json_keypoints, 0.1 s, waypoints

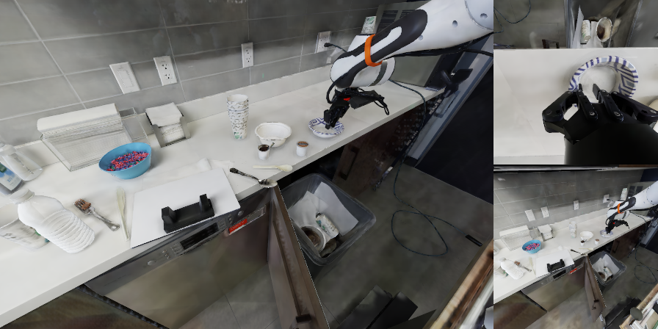R 694 -230 29, 14 0 -99, 1 100 0, 31. Camera 245 466 451, 67 -37 -65, -52 -85 -5
{"arm": {"points": [678.1, -229.8, 147.8, 694.1, -255.7, 28.9, 694.5, -204.3, 28.9]}}

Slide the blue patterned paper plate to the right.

{"arm": {"points": [684.8, -280.5, 144.9, 701.8, -307.4, 26.3, 701.6, -255.8, 25.9]}}
